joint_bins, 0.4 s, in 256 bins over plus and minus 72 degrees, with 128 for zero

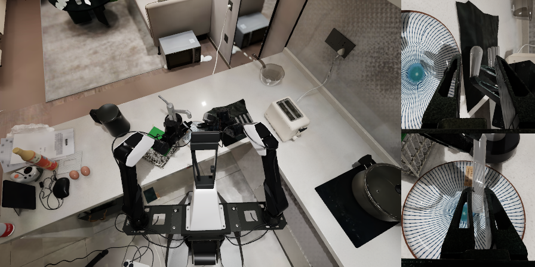R joints 32 116 -80 -18 30 -32, 433 19 108, 29 85 -44, 95 -32 0, 10. L joints -34 102 -49 -47 3 -55, 439 73 132, 75 -51 -42, 11 -53 84, 30. Camera -96 26 1042, 46 -1 -89, -2 -100 0

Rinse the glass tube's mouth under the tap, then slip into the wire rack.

128 128 128 128 128 128 0 128 131 124 129 128 128 75
